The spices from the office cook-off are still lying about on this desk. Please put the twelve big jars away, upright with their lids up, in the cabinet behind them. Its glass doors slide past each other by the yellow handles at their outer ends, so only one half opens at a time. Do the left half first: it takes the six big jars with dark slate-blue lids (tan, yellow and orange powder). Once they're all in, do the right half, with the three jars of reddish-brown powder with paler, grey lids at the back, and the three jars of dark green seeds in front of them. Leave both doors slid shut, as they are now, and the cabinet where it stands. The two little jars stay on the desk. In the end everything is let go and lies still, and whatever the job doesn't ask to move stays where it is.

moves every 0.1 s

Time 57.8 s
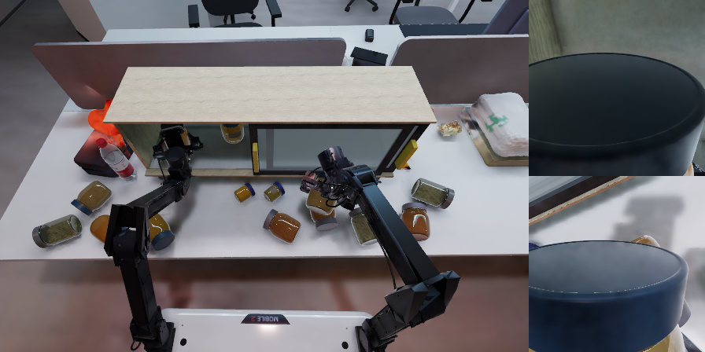C558 R541678348497594535592517464087 L416680413467509594594506533086

R465494505501499503490 L489483532510499496490
R471495505501499502490 L491481527510500498490
R476496504501499502490 L494480522510500499490
R485496503 L496476513510500499490
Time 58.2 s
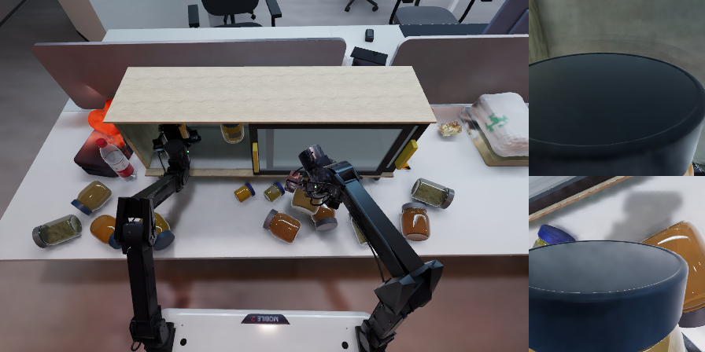C558 R531678348494594533593517467087 L412683422466508594594504533086

R488496504 L498476507509500499490
R487495504502500502490 L499476506508500499490
R485496504 L499476506508500499490
R487496504 L499476505508500499490
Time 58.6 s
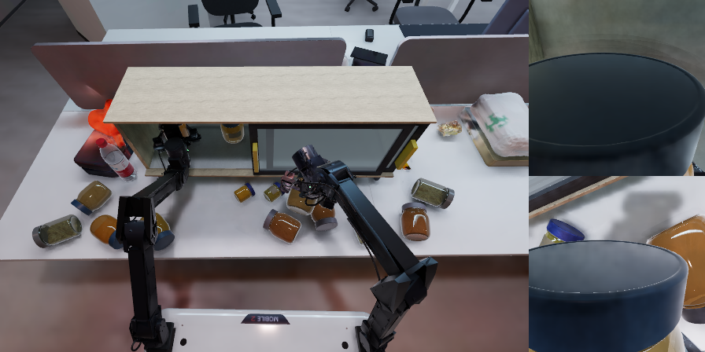C558 R527678348493595532593518467087 L412683424467508594594504533086

R488496504502500502490 L499477504509500499490
R489496504 L499477504509500499490
R489496504501500502490 L499478504508500499490
R489496504 L499478504508500499490
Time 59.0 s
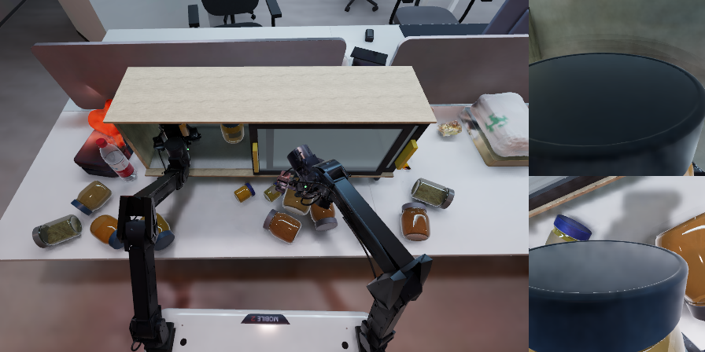C558 R525678348493595531593518468087 L412683425467508594594504533086

R491496503 L499478504508500499490
R494496503 L499478503508500499490
R496495504 L500478502508500499490
R496495504503500501490 L500478501508500499490
R496496504503500501490 L500478501508500499490
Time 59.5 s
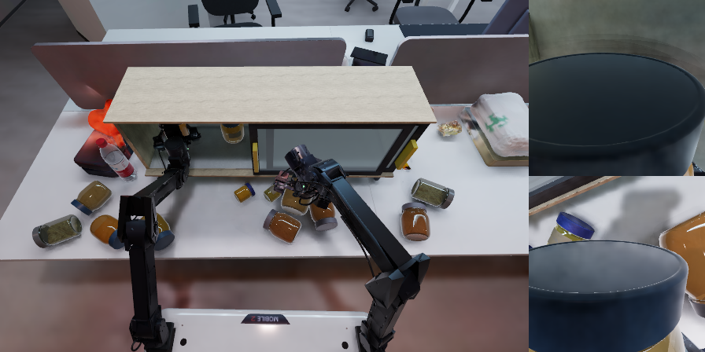C558 R523678348492595531593518468087 L412683425467507594594504533086

R497496504503500501490 L499478501508500499490
R498496504 L499479501507500499490
R499497503 L500481501506500500490
R499498502 L500487500504500500490
